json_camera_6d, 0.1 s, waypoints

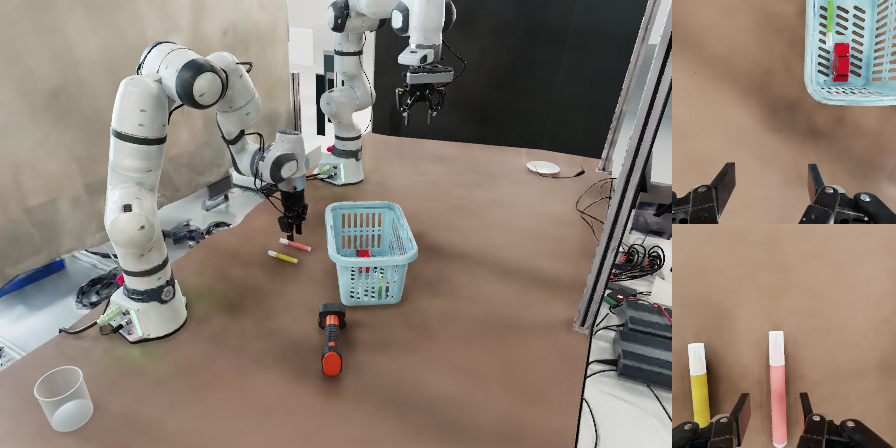R -137 34 1551, 0 86 51, 49 -44 75, 45. L 243 -301 1387, 0 86 50, -100 4 -7, 63. Camera 857, 0 -86 -50
{"right": {"position": [-0.137, 0.034, 1.551], "rotation": [-0.871, -0.250, 0.422, 0.491, -0.442, 0.751], "gripper": 0.045}, "left": {"position": [0.243, -0.301, 1.387], "rotation": [0.084, 0.502, -0.860, -0.996, 0.044, -0.072], "gripper": 0.063}}

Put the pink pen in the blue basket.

{"right": {"position": [-0.136, 0.050, 1.561], "rotation": [-0.863, -0.253, 0.438, 0.506, -0.438, 0.743], "gripper": 0.045}, "left": {"position": [0.243, -0.302, 1.386], "rotation": [0.082, 0.503, -0.860, -0.997, 0.047, -0.068], "gripper": 0.062}}
